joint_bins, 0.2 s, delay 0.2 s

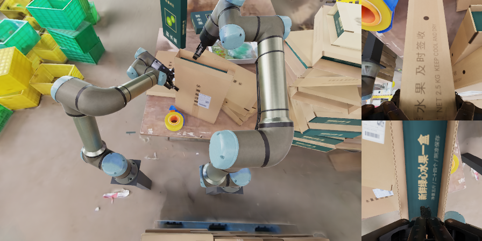R joints 95 -88 65 -77 -70 -62, 493 -59 800, 12 35 -93, -94 34 0, 1. L joints 69 -70 97 -120 -151 -272, 522 19 544, -29 -82 -50, 94 -34 0, 74. Camera -170 -31 1363, 47 3 -88, 7 -100 0

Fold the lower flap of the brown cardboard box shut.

132 132 123 127 127 132 0 128 128 128 128 128 128 99
